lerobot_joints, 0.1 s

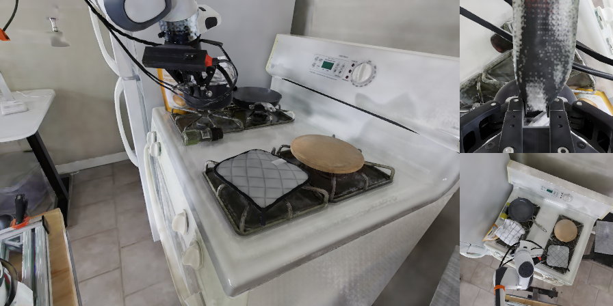R joints 18 -10 2 -140 22 153 -41, 526 203 154, 34 30 -89, -67 74 0, 24. Camera 225 -367 343, 51 68 -52, 81 -58 4
{"j1.pos": 17.8, "j2.pos": -10.4, "j3.pos": 1.6, "j4.pos": -139.5, "j5.pos": 22.0, "j6.pos": 152.7, "j7.pos": -41.3, "grip.pos": 27}

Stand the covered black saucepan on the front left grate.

{"j1.pos": 19.3, "j2.pos": -8.7, "j3.pos": 2.0, "j4.pos": -141.1, "j5.pos": 25.4, "j6.pos": 156.7, "j7.pos": -42.9, "grip.pos": 0}
